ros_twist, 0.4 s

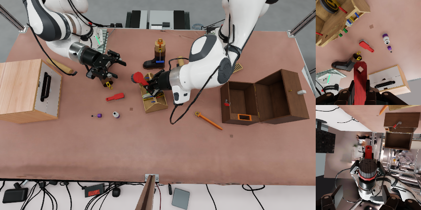R 498 -136 412, 39 92 -5, -92 38 -12, 73. L 542 -21 361, -22 -67 -71, 92 -39 8, 22. Camera 836 32 936, -32 -1 -95, -2 100 0

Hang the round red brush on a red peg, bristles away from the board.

right_twist: {linear: {x: -0.001, y: -0.001, z: 0.000}, angular: {x: 0.00, y: 0.00, z: 0.00}}
right_gripper: {position: 0.074}
left_twist: {linear: {x: -0.001, y: -0.002, z: 0.001}, angular: {x: 0.00, y: 0.01, z: 0.00}}
left_gripper: {position: 0.000}
